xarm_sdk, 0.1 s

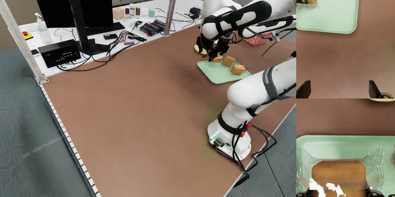R 400 41 96, 0 -1 -100, -31 -95 2, 69. L 338 351 253, -7 -30 -95, -97 25 0, 89. Camera -44 1165 767, 47 -48 -75, -63 -77 10
right.set_servo_cartesian([399.9, 40.9, 95.5, 179.1, 0.0, -17.9])
right.set_gripper_position(661)
left.set_servo_cartesian([338.3, 350.7, 253.3, -179.8, -18.2, -104.3])
left.set_gripper_position(850)

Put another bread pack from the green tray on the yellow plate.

right.set_servo_cartesian([399.9, 41.2, 95.6, 179.1, 0.0, -17.9])
right.set_gripper_position(665)
left.set_servo_cartesian([338.3, 350.5, 253.2, -179.8, -18.2, -104.3])
